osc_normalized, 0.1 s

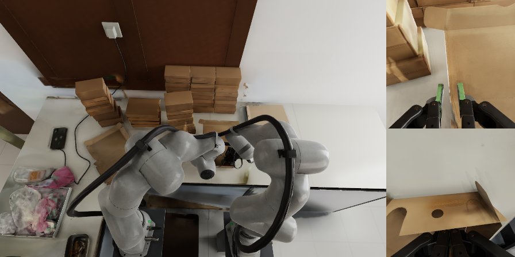R 367 -195 17, -8 45 -89, -100 -1 9, 0. L 478 -64 65, 82 3 -57, 0 -100 -5, 26. Camera -125 8 1235, 51 -1 -86, 2 -100 2

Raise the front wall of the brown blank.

[0.000, 0.000, 0.000, 0.000, 0.000, 0.000, 1.00, 0.004, 0.001, 0.006, 0.002, 0.100, -0.002, 0.43]
